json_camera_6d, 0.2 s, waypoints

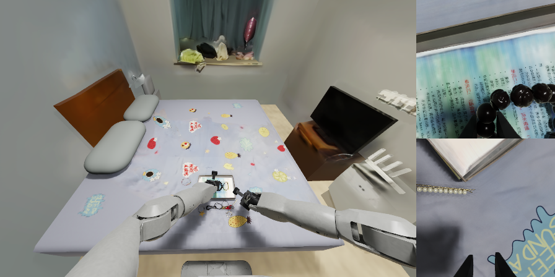R 254 425 875, 1 42 91, 60 -73 33, 17. L 47 370 1024, 16 24 96, 97 13 -20, 15. Base. Camera 1022, 0 -71 -70
{"right": {"position": [0.254, 0.425, 0.875], "rotation": [-0.801, -0.541, 0.259, 0.599, -0.731, 0.327], "gripper": 0.017}, "left": {"position": [0.047, 0.370, 1.024], "rotation": [0.174, -0.961, 0.215, 0.971, 0.131, -0.200], "gripper": 0.015}, "base": [0.000, 0.000, 0.000]}

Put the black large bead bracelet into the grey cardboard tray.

{"right": {"position": [0.232, 0.443, 0.864], "rotation": [-0.811, -0.501, 0.304, 0.585, -0.703, 0.404], "gripper": 0.018}, "left": {"position": [0.048, 0.370, 1.024], "rotation": [0.174, -0.961, 0.214, 0.970, 0.130, -0.203], "gripper": 0.028}, "base": [0.000, 0.000, 0.000]}
